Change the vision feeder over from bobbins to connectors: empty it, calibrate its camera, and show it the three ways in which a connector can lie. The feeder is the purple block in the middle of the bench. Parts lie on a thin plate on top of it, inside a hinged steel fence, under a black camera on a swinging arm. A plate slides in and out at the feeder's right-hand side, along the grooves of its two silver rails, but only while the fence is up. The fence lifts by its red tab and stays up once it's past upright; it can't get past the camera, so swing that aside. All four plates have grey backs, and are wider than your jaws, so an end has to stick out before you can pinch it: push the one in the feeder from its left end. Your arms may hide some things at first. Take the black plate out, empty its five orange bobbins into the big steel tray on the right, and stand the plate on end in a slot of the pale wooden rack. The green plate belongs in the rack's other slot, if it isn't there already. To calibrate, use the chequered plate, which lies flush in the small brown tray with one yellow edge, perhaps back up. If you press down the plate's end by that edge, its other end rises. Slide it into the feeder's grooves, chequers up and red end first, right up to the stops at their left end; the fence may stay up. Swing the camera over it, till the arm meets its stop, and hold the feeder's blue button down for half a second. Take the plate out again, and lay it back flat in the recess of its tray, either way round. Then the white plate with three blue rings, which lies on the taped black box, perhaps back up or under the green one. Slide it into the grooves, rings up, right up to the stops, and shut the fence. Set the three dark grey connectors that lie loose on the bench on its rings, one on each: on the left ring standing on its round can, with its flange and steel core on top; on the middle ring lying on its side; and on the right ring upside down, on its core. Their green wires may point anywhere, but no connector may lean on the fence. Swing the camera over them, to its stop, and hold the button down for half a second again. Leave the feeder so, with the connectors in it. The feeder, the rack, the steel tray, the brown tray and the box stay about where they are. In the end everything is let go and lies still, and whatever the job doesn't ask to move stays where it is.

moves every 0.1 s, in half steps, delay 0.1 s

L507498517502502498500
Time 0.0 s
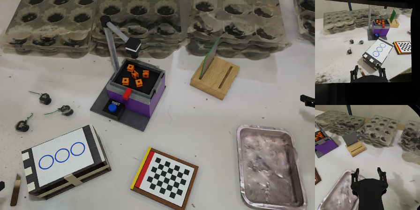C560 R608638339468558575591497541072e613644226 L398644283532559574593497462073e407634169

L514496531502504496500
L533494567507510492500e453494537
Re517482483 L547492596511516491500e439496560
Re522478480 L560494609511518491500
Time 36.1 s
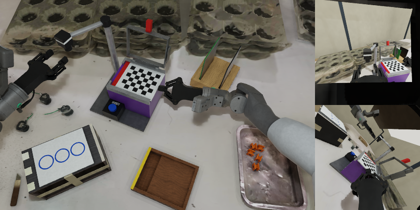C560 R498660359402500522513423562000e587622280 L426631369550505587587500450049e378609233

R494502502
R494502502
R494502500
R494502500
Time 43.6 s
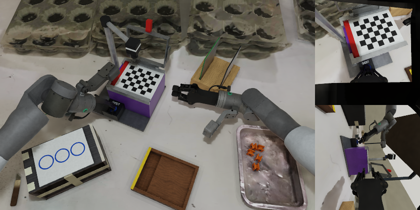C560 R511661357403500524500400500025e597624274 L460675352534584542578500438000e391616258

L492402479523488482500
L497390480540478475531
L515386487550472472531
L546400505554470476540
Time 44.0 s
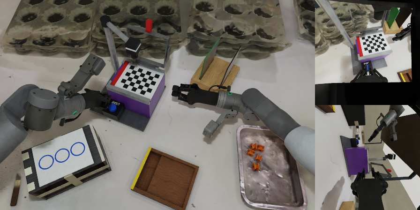C560 R511661357403500524500400500025e597624274 L460653350538563568587501451024e386616250

L570408531555468482526
L588424533555468482515
L586434528556470480500
L575458522544476479500
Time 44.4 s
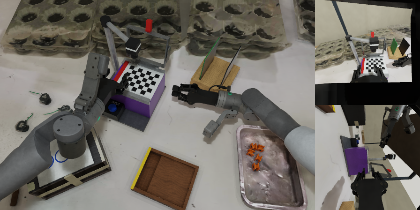C560 R511661357403500524500400500025e597624274 L473634358522522595597506477049e391625252

L560472525534480480500e579578540
L535490543519488489494e564554531
L522508558504496494494
L504502554500498498494
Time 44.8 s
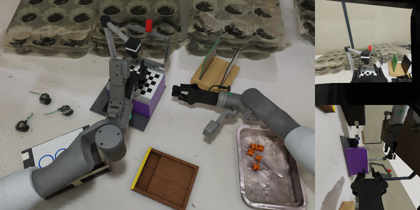C560 R511661357403500524500400500025e597624274 L481631365515506599599500485046e402635260

L503496542
L489496515502502500491
L475498492502504500492
L442500472500510500490
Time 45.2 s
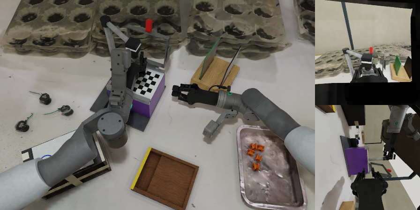C560 R511661357403500524500400500025e597624274 L480631370516505599599500484036e401634259

L419500460500516500494e418474416
L388498470500514502500e411460401
L375498483500514502500
L373496505502514502500
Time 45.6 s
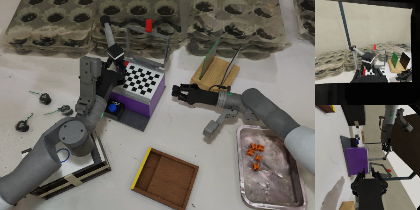C560 R511661357403500524500400500025e597624274 L463631363530506595595499470031e388627245

L376498519502514502500
L381500541500514502500
L386500556500516502500e497496492
L403496565502514500500e511516517
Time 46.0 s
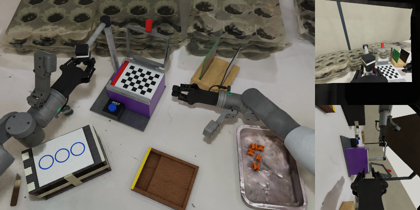C560 R511661357403500524500400500025e597624274 L443631369545506589589500455031e381620237

L419498566500510498500
L450498550500506500500
L465494538502502500500
L478494502502502500509
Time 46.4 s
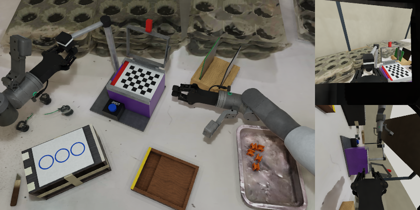C560 R511661357403500524500400500025e597624274 L432631379550505586586500450031e383621240

L480494474500500500509
L492516451492500501508
L509538438486500503500
L553568464473498508490
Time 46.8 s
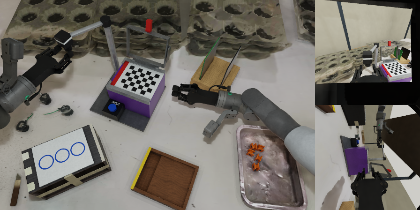C560 R511661357403500524500400500025e597624274 L430634371550509586587498450040e382621239

L591586493465496511489e520536526
L623566523463494517462e549560574
L621542543462486523468
L611526544468492522481
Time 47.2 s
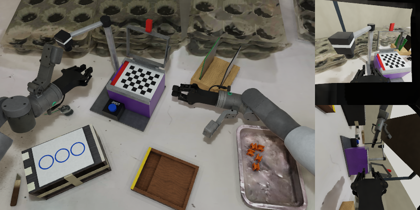C560 R511661357403500524500400500025e597624274 L445650373541537584590497458010e386625244

L598536535471498518500
L558534524479500512500
L541520513489502507500
L512510505e519508513
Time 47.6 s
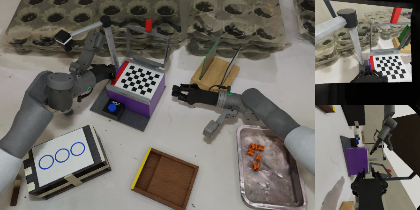C560 R511661357403500524500400500025e597624274 L461657379534556576592500460000e399629261

L506504500
hold
hold
hold
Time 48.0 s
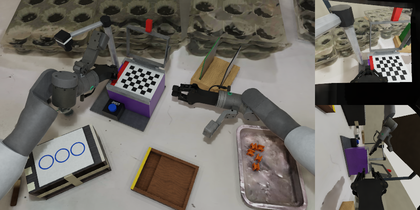C560 R511661357403500524500400500025e597624274 L462658379533557575592501460000e401630262

L502508502
L502516502
L502522500
L502524500
L512514495
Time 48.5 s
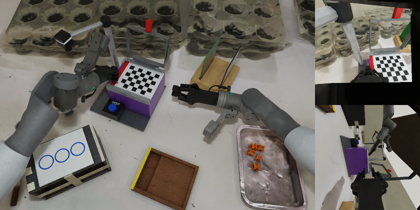C560 R511661357403500524500400500025e597624274 L463661380533557575592501460000e402631262

L523508490
R488500501 L537502483
R478500502 L542502479
R464498503 L540502481
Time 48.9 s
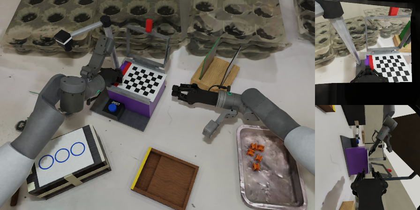C560 R509662357403501525499400500025e596624275 L468661378532557576592501460000e403633262

R456496505 L531502486
R460496505 L519502491
R470496504 L508502495
R484498503500498500475 L502502498
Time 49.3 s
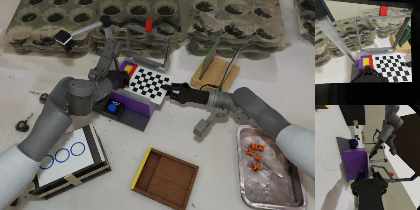C560 R503662358403501524500400501025e593625276 L472661376533557575592501460000e404634263

R492498501500498500475
R496498502502500500485
hold
hold
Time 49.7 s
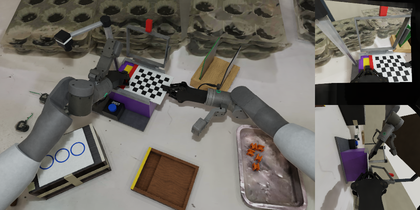C560 R502661358403500524500400500004e592625276 L471661376533557575592501460000e404634263

L502502498
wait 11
R515500491 L499486492
R533500484 L497470486
R568500469 L478444466500508500500
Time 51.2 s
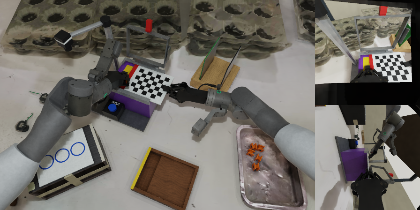C560 R503661357403500524500400499004e594625275 L472661374533558574591500459000e403634262

R591500461 L453424454502512500500
R606500456 L423428434504520502500
R603500458 L414442413504530502500
R593500461 L399460406504530504500
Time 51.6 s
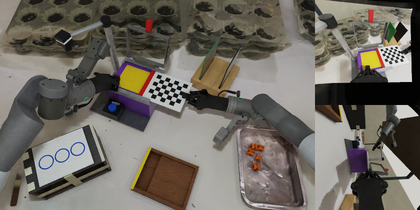C560 R523661349403500524500400499004e606622267 L463649358548559565582498443000e390624250

R583500466 L399466406502530504500
R554502444496498500497 L399476404500528504500
R532508422 L397482406502526504500
R498508392494500496497 L399498404502522504500
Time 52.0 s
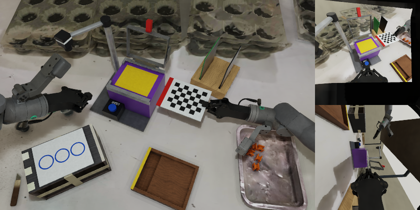C560 R534661338403500523499400500004e616618258 L446644337562559552566497425000e377606229

R479504372490502493497 L401510402500520506500
R464502357488498493497e555468406 L403522399500520506500
R460504359489498491497e543470413 L403528401502518506500
R456512364485500489497 L405540401500514506500e520404447
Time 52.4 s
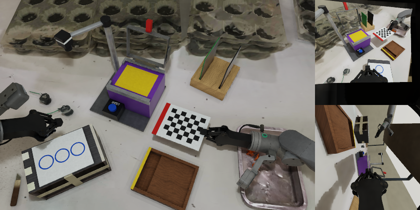C560 R527663313403509524492400505004e626612243 L429647315569559541552498415000e376589212

R454522366481500487497 L409544403500514506500e523418464
R457532378481498487497 L418548412499512508500
R462534395483498489497 L428544422502508506500
R473524430488500493497 L450530448502506504500
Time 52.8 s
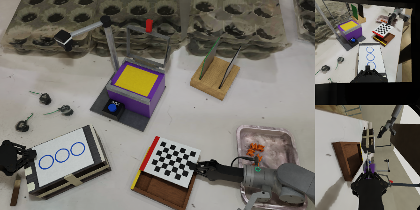C560 R518669290405521522482403516004e630607233 L415655297572560534543499410000e379577205

R483516453492500495497 L466520469
R496508478 L483508491
R501504488 L488502499
R504502496 L494498504
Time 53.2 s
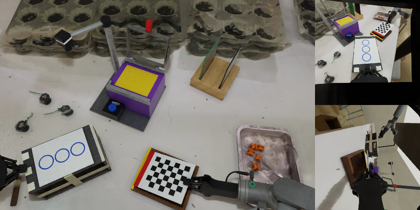C560 R516670284405523522481404519004e630607232 L411658292572561533543499410000e380575204

R502502498 L494498504
L494498504
L496498506
L496498506
L496496506
L496496506
L496496506
L496496506
L496496506
L496498504
L498498502
hold
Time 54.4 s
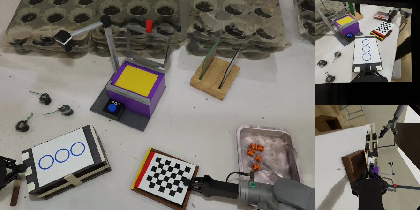C560 R516671284405524522480404519004e630607231 L410658293571561534543500410000e380575204

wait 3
R504508498
R506516496
R504520498
R500518504
R501512510500498500497
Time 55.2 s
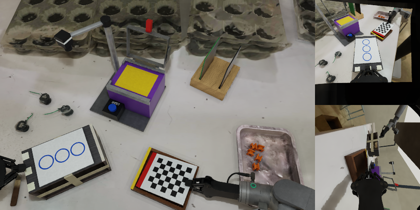C560 R517674285405524522481404519004e630608232 L410658293571561534543500410000e380575204

R501506510502496498497
R499508510510496495497
R495512508519494493497
R492510505514496495497
